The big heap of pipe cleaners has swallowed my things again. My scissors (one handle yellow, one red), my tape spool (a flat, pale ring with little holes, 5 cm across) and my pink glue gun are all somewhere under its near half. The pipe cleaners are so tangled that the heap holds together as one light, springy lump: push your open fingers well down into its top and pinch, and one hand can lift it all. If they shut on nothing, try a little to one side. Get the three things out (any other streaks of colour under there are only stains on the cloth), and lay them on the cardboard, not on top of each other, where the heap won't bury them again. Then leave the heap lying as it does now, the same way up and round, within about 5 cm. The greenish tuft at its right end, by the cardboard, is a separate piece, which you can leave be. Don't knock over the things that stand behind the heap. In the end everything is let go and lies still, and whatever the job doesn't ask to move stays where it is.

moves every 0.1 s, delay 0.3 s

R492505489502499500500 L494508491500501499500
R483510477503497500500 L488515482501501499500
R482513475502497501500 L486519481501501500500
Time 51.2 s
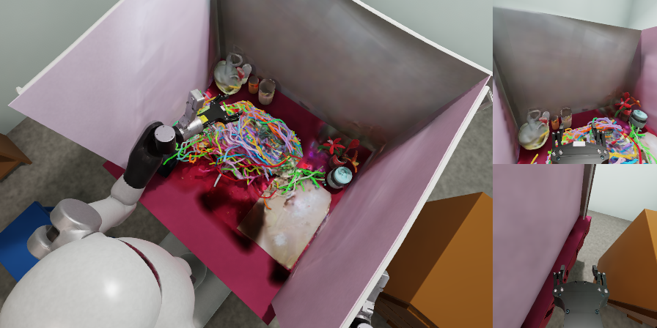C576 R599743231528557577595496469070e517715131 L494710355576526559562499421070e393736273

R483513474502498501500 L485519481501501499500
R481513473503497501500 L484520479
R480515471503497502500 L484522478500502500500
R481515471503498502500 L484521478
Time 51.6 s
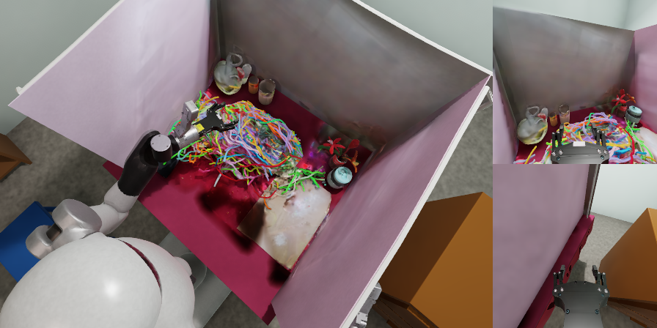C576 R593746223525554580596497473070e510715127 L490714348578523558560499420070e387737266

R481514471504498501500 L483522478501501500500
R481513471504498501500 L484521478501502499500
R481514471503498502500 L483523478500502499495
R481514471503497501500 L483522478501501500495
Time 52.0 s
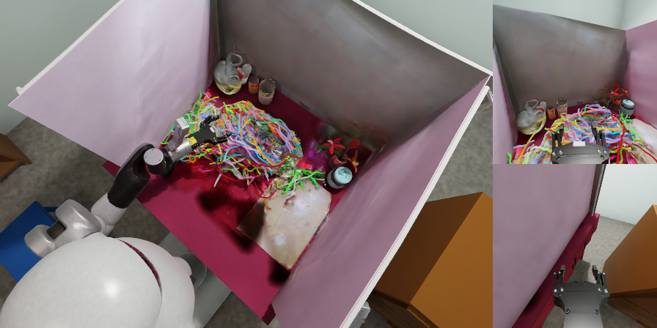C576 R585751212520550585597499478070e501715122 L484722339579521557558499419070e376736255

R481513471504497501500 L484522478501501500500
R480513472504498501500 L485522477500502499500
R479513472504498501500e485489489 L484523476
R479512473504498502500e489485488 L483523477500501500500
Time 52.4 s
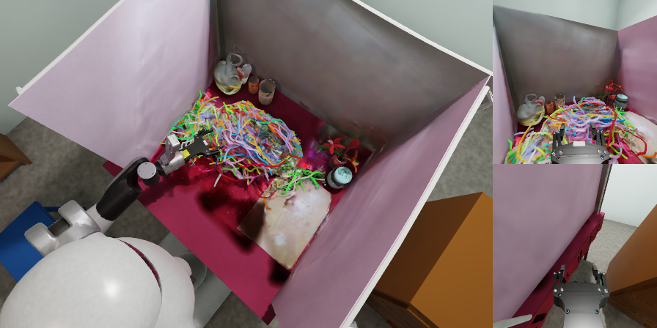C576 R577756201515545588599501483070e492714119 L478729330581518556557499418066e365732244

R475513475502498502500 L484521477501502499500
R472511477503498501500 L484523476
R473509478505498501500e488487491 L484523477500502500500
R472507481505499501500e490482489 L485522477
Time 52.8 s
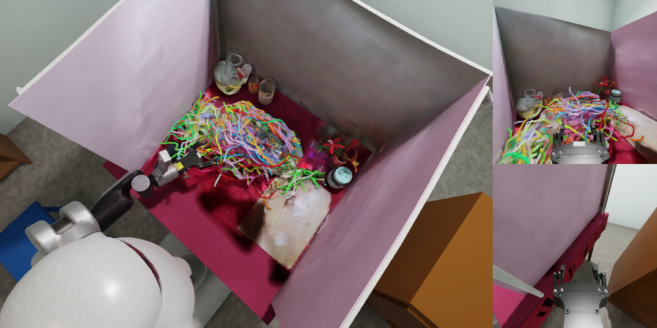C576 R568760191511539591599503487070e486711116 L472736321583515554555499416065e357726234

R467509482504498502500 L484523477500501500500
R466507484505498502500 L485522476500502499500
R467505488505500501500e485486493 L485523476500502499495
R465502492505500501500e487481491 L484522477500501499495
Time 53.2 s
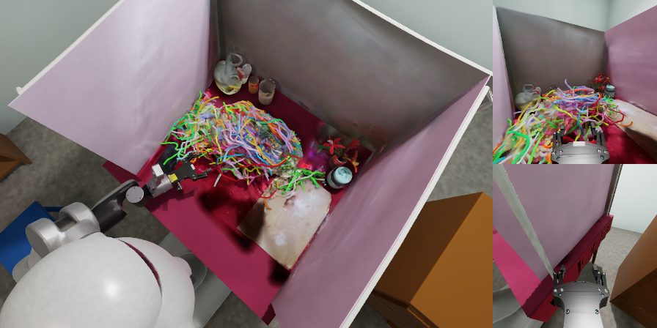C576 R556762183508532594599504491070e481706113 L465744312584513552553500415065e351720227

R462504492504499502500 L485522477500501499500
R464501495505500502500 L487519480
R464498498506501502500e486484495 L489516482500501500500
R464497500506500501500e491481493 L490514484e495493498
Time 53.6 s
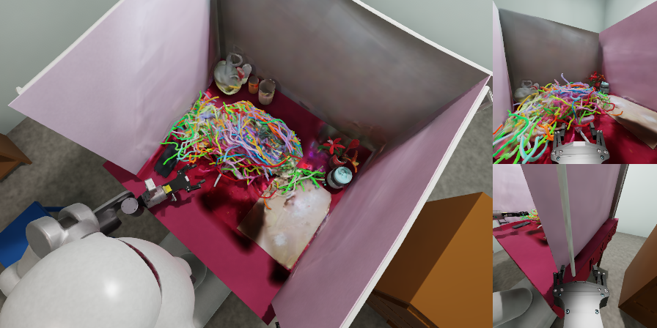C576 R542764178506524597600506492070e474702111 L459752303586510550551500414061e348714223

R462499502504499502500 L492512487500501500500
R464496506505500502500 L493510490
R465495507505500502500e492485496 L494508491500501500500
R468494511505500503500e499481493 L497505494
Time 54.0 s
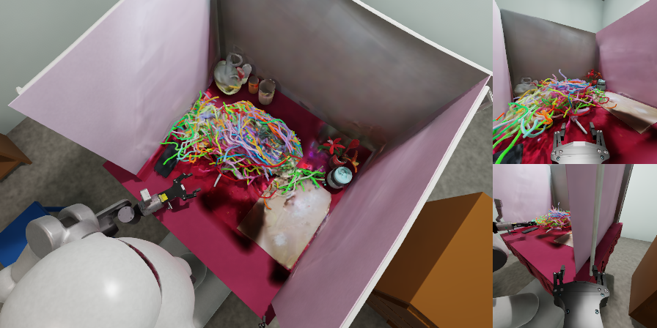C576 R528763178506516598599507493070e468697109 L455758296586509550550500413061e346711220

R467494516504499504500 L499502497
R470492518504499504500
R475491522503499504500e495490498
R479491527502499504500e498490498
